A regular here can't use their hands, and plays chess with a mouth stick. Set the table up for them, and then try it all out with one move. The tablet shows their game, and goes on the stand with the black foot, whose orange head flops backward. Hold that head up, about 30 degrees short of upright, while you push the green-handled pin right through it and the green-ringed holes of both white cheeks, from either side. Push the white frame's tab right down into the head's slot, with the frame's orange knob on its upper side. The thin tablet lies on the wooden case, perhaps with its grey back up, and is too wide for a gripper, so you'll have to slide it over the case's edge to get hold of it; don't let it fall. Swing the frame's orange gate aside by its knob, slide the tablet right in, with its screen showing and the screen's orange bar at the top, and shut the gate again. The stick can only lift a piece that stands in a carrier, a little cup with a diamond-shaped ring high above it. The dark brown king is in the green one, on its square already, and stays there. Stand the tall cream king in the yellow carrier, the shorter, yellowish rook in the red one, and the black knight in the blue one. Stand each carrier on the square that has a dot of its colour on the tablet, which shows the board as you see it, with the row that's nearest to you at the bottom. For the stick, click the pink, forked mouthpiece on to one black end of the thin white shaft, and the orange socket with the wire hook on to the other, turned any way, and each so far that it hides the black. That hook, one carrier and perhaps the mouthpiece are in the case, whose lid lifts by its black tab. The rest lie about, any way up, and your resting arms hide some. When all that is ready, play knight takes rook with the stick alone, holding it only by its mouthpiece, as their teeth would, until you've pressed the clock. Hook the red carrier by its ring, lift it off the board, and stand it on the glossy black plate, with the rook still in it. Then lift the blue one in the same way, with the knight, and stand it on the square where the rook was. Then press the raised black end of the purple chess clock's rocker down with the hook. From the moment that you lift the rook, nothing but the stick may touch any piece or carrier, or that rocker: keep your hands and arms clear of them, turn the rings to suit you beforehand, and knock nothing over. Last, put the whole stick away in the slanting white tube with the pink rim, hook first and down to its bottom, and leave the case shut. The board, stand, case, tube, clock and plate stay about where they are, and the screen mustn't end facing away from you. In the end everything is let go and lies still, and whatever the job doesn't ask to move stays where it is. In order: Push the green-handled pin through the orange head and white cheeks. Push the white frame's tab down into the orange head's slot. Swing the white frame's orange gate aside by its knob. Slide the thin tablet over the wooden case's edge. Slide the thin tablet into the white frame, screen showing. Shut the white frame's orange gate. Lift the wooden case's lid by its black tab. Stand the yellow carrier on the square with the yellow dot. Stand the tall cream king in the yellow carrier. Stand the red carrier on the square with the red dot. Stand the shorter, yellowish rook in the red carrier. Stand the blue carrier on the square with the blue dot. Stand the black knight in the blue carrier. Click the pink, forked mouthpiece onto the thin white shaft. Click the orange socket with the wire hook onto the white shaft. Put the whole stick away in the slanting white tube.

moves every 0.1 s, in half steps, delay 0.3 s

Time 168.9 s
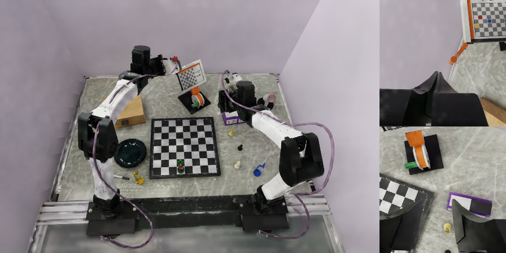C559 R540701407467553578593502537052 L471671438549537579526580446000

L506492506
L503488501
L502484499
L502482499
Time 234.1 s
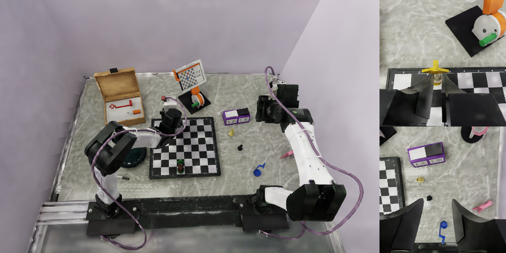C559 R578686379500572570600501499052 L481720400501540592600495501013

L490520490492500507490
L490520490492500507490
L490520490492500507490
L492518490494500506490
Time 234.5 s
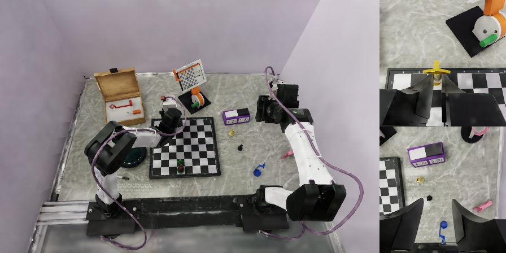C559 R578686379500572570600501499052 L481720400501540592600494502013

L492518490494500506490
L492518490494500506490
L492518490494500506490
L492518490494500506490
L492516490494500506490
L492516490494500506490
L492516490494500506490
L492516490494502506490
L492516490494502506490
L492512490496500505490
L492508490
L491504489497500504490
L491500489
L491498489498500501490
L491492489
L496488493
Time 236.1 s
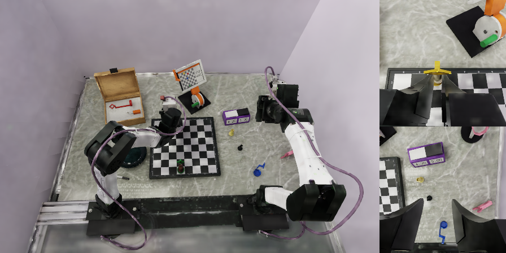C559 R578686379500572570600501499052 L480721400501541591600494502013

L502480499508500493490
L503480501508500493490
L503478501508500493490
L503480501509500495490
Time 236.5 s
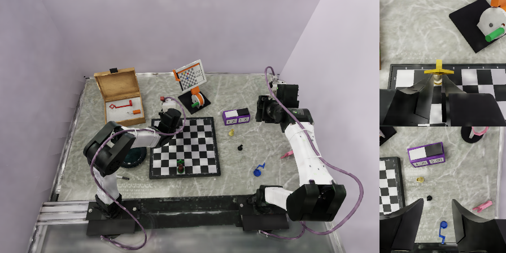C559 R578686379500572570600501499052 L479722399500544590600496502013

L501480502509500495490
L502480503509500495490
L506482506506500494490
L507482508506500494490
L507482508507500496490
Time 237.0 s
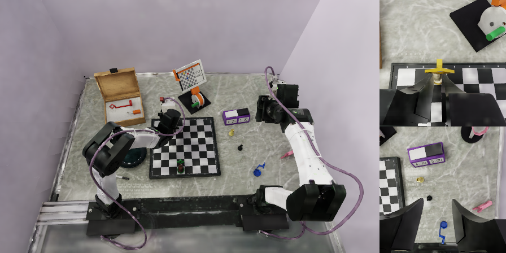C559 R578686379500572570600501499052 L478722398500544590600496502013

L507482508507500496490
L507482508506500494490
L507482508507500496490
L507484508505500497517
L507484508505500497517
L507484508505500497515
L507484508504500495500
L507484508505500497500
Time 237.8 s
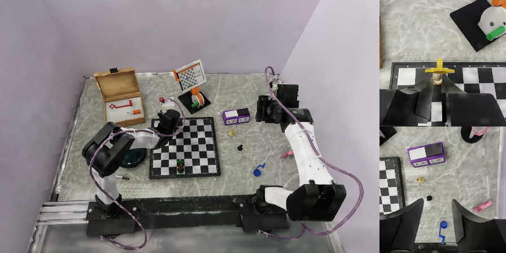C559 R578686379500572570600501499052 L478722398500544590600496502013

L507484508505500497500
L507484508505500497500
L506484506505500497500
L506484506505500497500
L506486506505500497500
L506488506
L505490504
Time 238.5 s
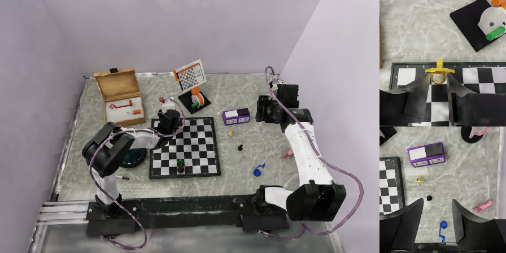C559 R578686379500572570600501499052 L478722398500544590600496502028

L504492503
L503494501
L501494502
hold
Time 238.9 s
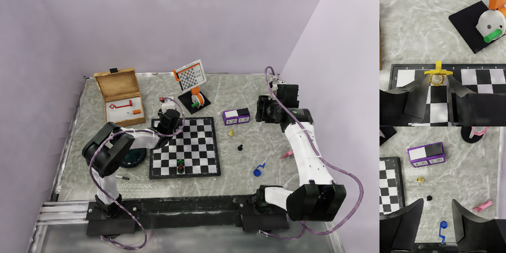C559 R578686379500572570600501499052 L479721398501542591600495501028

hold
hold
hold
hold
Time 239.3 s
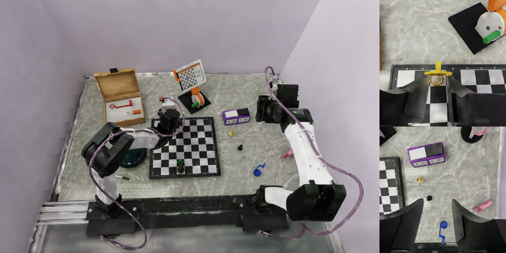C559 R578686379500572570600501499052 L479721399501542591600494501028

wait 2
L502490474
L504476450
L494466428497502502500
L482472409491502505500
L444508435478504514500
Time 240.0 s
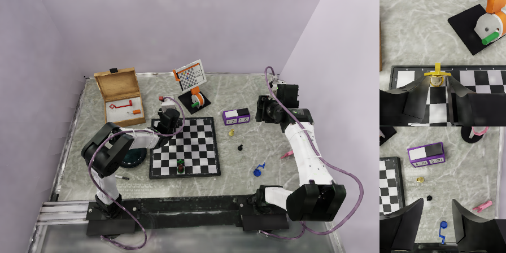C559 R578686379500572570600501499052 L479720399501541591600494501028

L413538466470504524500
L402560488464508529500
L393572497459514534500
L401566495458522532500
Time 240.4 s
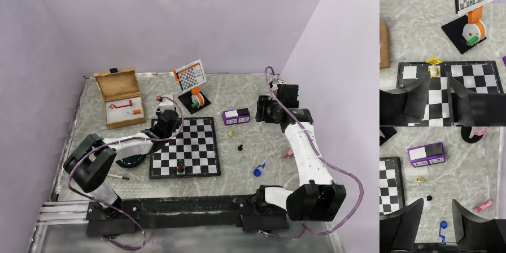C559 R578686379500572570600501499052 L480706391505536593600491498028

L416554494461526529500
L420542496463530525500
L426532502466532521500
L429526503469532517500
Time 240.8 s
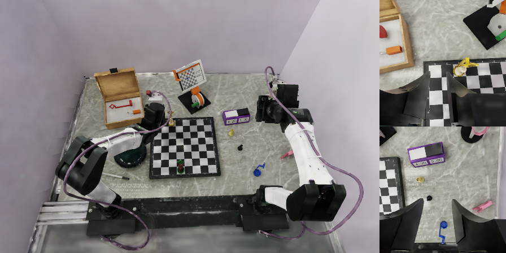C559 R578686379500572570600501499052 L463710394500548587600503498028

L427526504468532513506
L428528501469534510506
L430532502468532509505
L429540500469534506500
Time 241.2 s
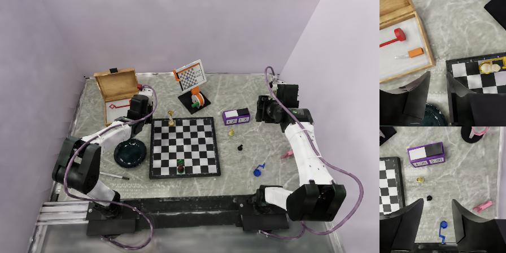C559 R578686379500572570600501499052 L449710397502558581599512489029

L432548501468534504500
L435554497468534500500
L433552498470534496505
L436546499476534493505
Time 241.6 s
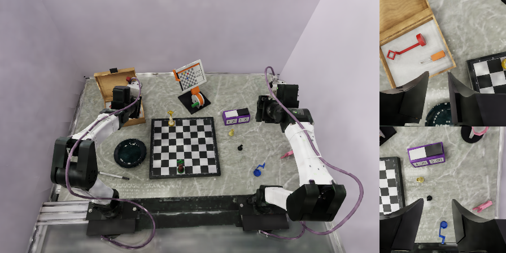C559 R578686379500572570600501499052 L435708402506563577596516479034

L440544499477534492500
L441544501480534488500
L445542501482534485500
L449542499485532481500
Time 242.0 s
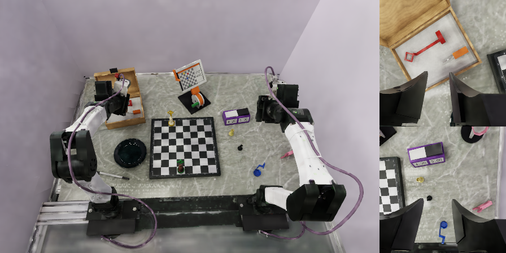C559 R578686379500572570600501499052 L420709405512569572594516469038

L472542490486526483500
L484540488486524483500
L494538490488522482500
L491536491488520482500
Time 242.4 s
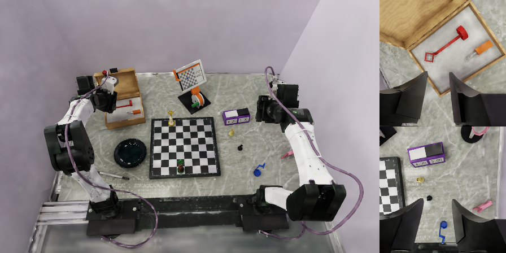C559 R578686379500572570600501499052 L407710409519570569591514460038

L485538490488516482500
L492540486488514482500
L501538486488514482500
L506538485488514482500
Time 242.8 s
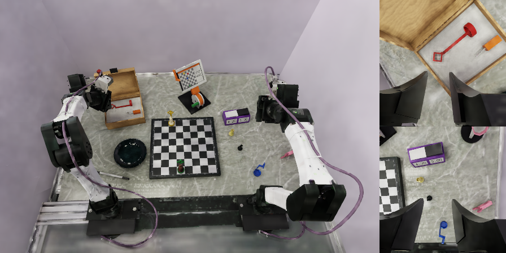C559 R578686379500572570600501499052 L402710411525570567588513454038

L504536486488512482500
L502536487488512482500
L503538485488510482500
L509538483488508482500
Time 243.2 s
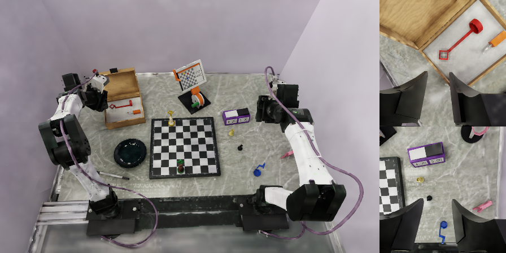C559 R578686379500572570600501499052 L398710412528569567586512451038

L514538481486508483500
L520536482486506483500
L520536482486506483500
L520538482488506482500
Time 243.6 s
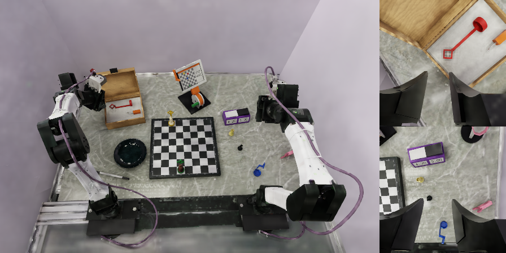C559 R578686379500572570600501499052 L396710412529569566586512450038

L520538482488506482500
L516534484490504485500
L511522487491502489500
L507508492497502495500
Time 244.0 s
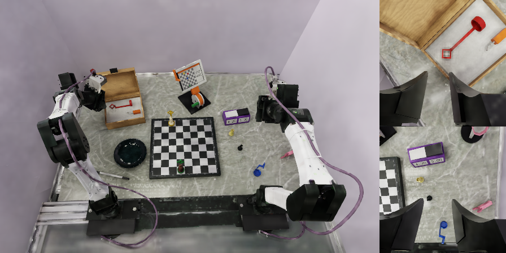C559 R578686379500572570600501499052 L397711412531570565585509448038

L504502495
hold
hold
hold
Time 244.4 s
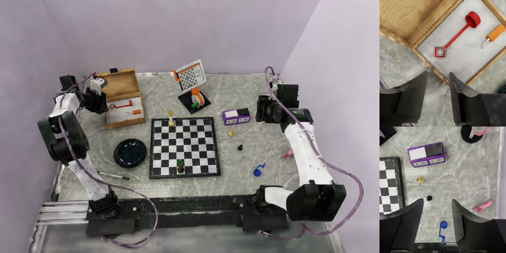C559 R578686379500572570600501499052 L398715410536570561585503447038

L511516512
L520528523499500503500
L526536534
L522534531
L520528532
L513518532503498505500
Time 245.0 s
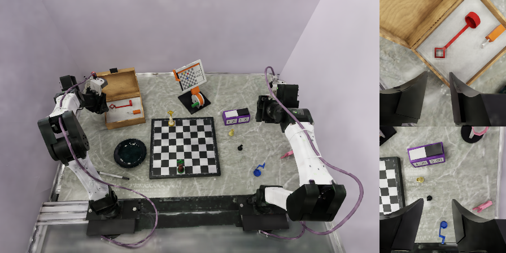C559 R578686379500572570600501499052 L399716411537570561584502446038

L509516532504496507500
L504512528502496508500
L504510528502496508500
L505506529504496507500
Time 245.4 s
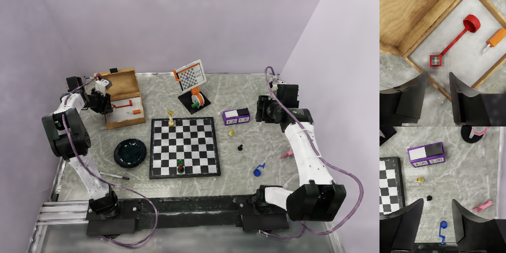C559 R578686379500572570600501499052 L402721413539570560584500445038

L504506532504494507500
L505506534504494507500
L505504534505496509500
L501498531507496508500
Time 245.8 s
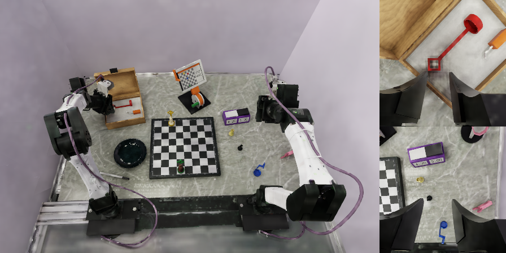C559 R578686379500572570600501499052 L403724414539571559583499445038

L498492529507496508500
L497488527507494508500
L496488525507494508500
L496488525507494508500
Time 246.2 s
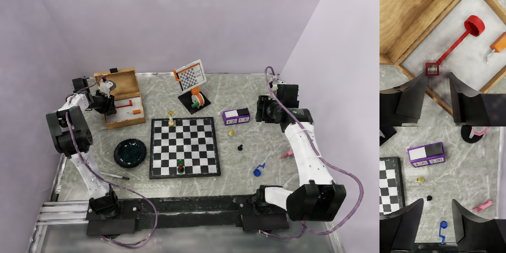C559 R578686379500572570600501499052 L404726415539571558583499445038

L497488524507496508500
L498490522506496506462
L498492517505498504462
L498498508501498502474
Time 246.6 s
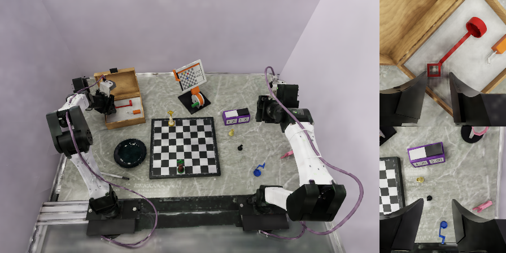C559 R578686379500572570600501499052 L404726416538571559584500446038

L497502502500498500480
L499502498500500500480
L501502497500500500480
hold
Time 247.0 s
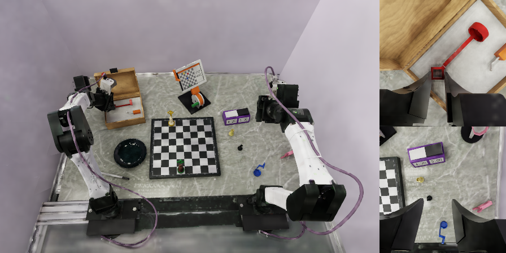C559 R578686379500572570600501499052 L404724419536571561584504447021

L500502496
L500502496
L502502495
L502502495
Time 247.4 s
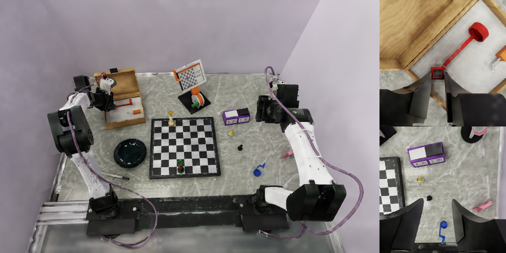C559 R578686379500572570600501499052 L403724419535571561585504447021

L502502495
L500502496
L502502495
L502502495
L502502495
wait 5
L501486497
L503472496
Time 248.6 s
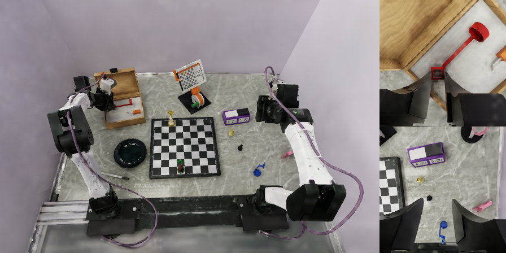C559 R578686379500572570600501499052 L403725419535571562585504447021

L506442499498502501490
L511412503497504504490
L529402527501508513490
L546398550505514525490
L553420546504516528490
L563444538501518531490
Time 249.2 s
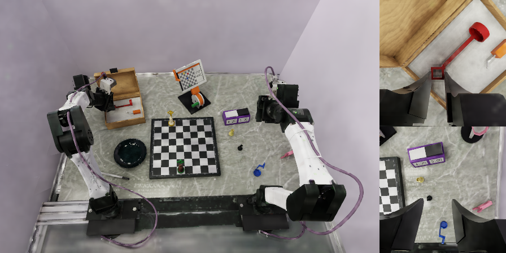C559 R578686379500572570600501499052 L404722418536573559585502447021

L560472533497518536490
L541492525495512532490
L549498526497514536490
L556498522496516539490
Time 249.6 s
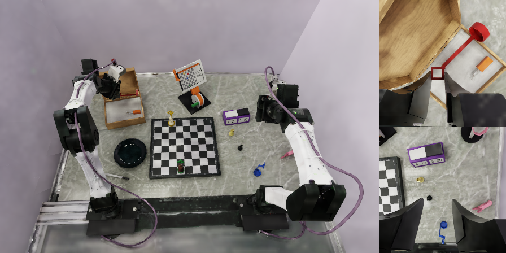C559 R578686379500572570600501499052 L414708425533574559578514439021

L539496522498512533490
L552488524503516537490
L556490519503516539490
L541494516503512535490
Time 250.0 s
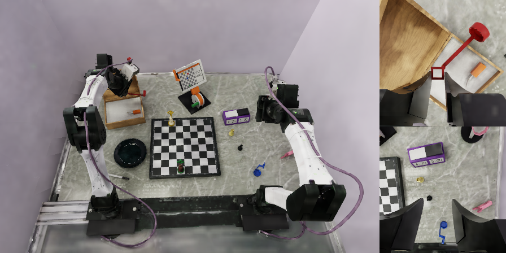C559 R578686379500572570600501499052 L424707428527579555570524432021

L551492518504514537490
L558492514506516540490
L540492514505512534490
L551490510507514537490
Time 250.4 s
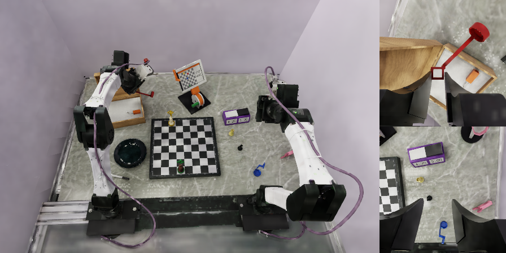C559 R578686379500572570600501499052 L435705430520582554558534426021

L558488509508516539490
L543488511509512532490
L553488505510514535490
L559488499511516537490
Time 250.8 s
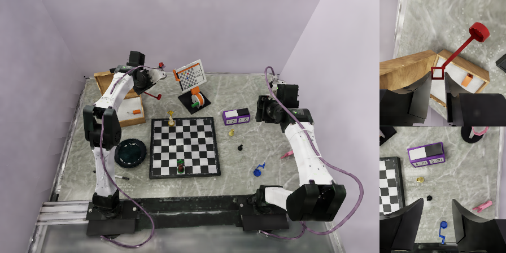C559 R578686379500572570600501499052 L445704429513583554546543422021

L544490501511512533490
L554490495513514536490
L557492491514516538490
L543494495514512533490
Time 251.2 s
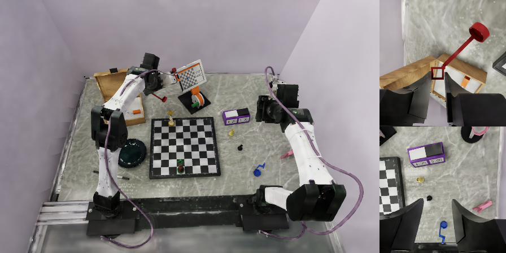C559 R578686379500572570600501499052 L455703428506583556532551420021

L551488490517514534490
L557480487519514535490
L544476492519510531490
L553470484524512530490
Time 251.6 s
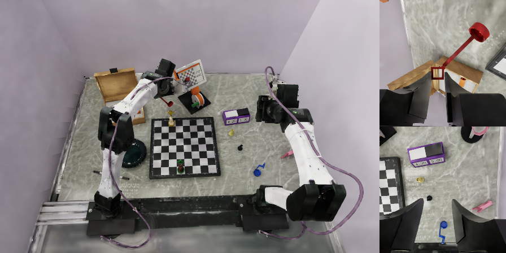C559 R578686379500572570600501499052 L465704424500582557515556419021

L556466478526514531490
L542466481525510529490
L550454475527512528490
L555440472533512527490
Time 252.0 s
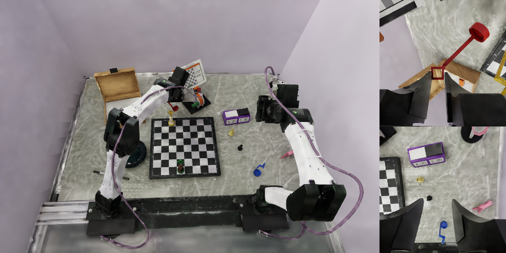C559 R578686379500572570600501499052 L475706419494580560499560420021

L542440477531510524490
L547442465532512525490
L549444461532512525490
L540446464531508524490
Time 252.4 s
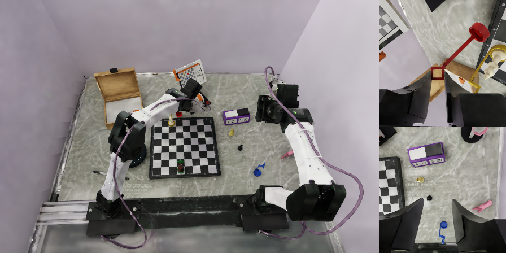C559 R578686379500572570600501499052 L484707412489575565482563424021

L541446454533510523490
L537446447534510524490
L529446445533508523490
L527454453533506518490
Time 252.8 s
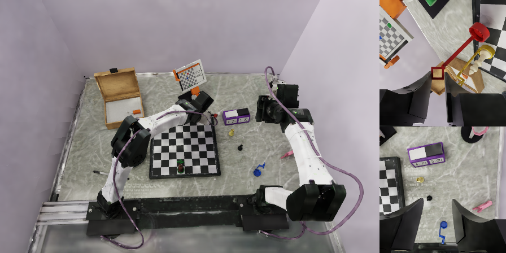C559 R578686379500572570600501499052 L492706404487569572467565432021

L521464463530504513490
L509474475528500510490
L505476481525498509490
L506468490524498503490
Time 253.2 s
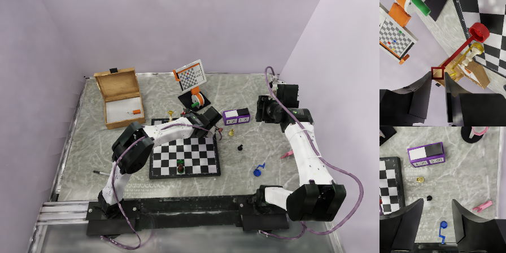C559 R578686379500572570600501499052 L498706394486561578453565440021

L506468499521496500490
L503472505520496498490
L501476506517494497490
L498484505515496498490
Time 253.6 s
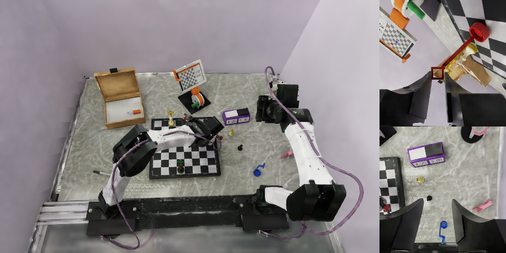C559 R578686379500572570600501499052 L500709389485557581448565445021

L498488505513496499490
L500494504512496500490
L500494504509496500490
L501494502507496501490
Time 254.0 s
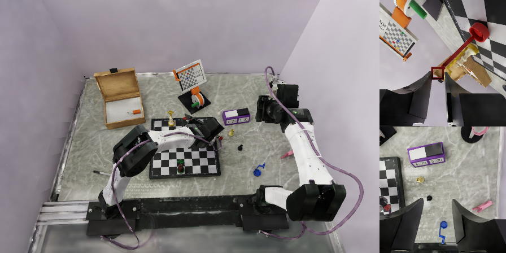C559 R578686379500572570600501499052 L500709390485554583449567447021

L501494502507496501490
L501494502507496501490
L501494502507496501490
L501494502507496501490
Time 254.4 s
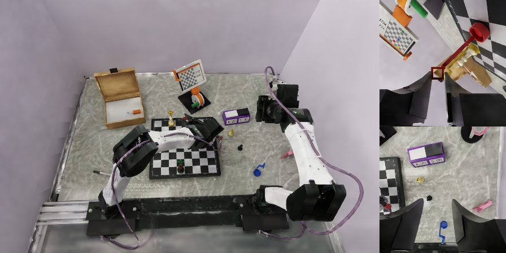C559 R578686379500572570600501499052 L500709390485553584449568448021

L501494502507496501490
L501494502505498502490
hold
hold
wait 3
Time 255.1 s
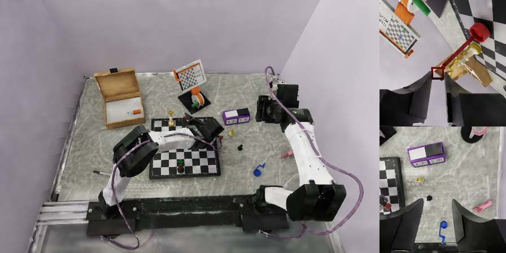C559 R578686379500572570600501499052 L500708390484551585450570449021

hold
hold
hold
L500504500500498500490
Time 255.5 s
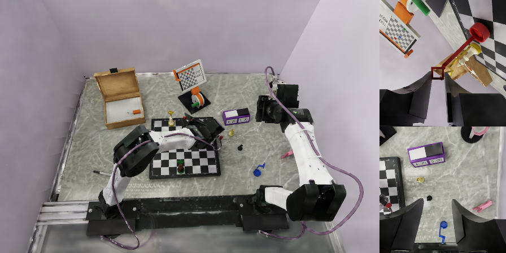C559 R578686379500572570600501499052 L500708390484550585449570449021

L502508499501496502490
L501508497
hold
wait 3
L501502502
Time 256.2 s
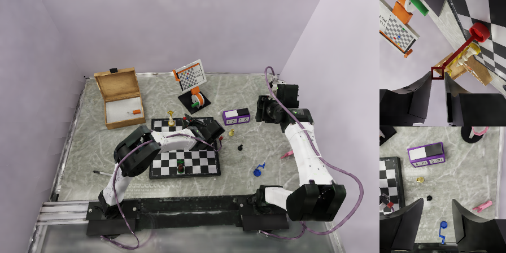C559 R578686379500572570600501499052 L500709390482549585449569449021

L501504502
L500504500499500498520
L500504500499502498520
L500504500499502498519
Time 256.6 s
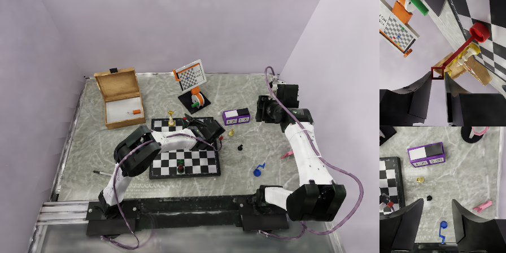C559 R578686379500572570600501499052 L500709390482549585449570449021

hold
L500504500
L500504500
L500504500
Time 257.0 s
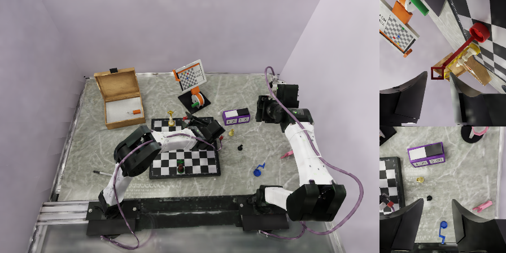C559 R578686379500572570600501499052 L500709390482549585450570449040

L499504498
L499504498
hold
hold
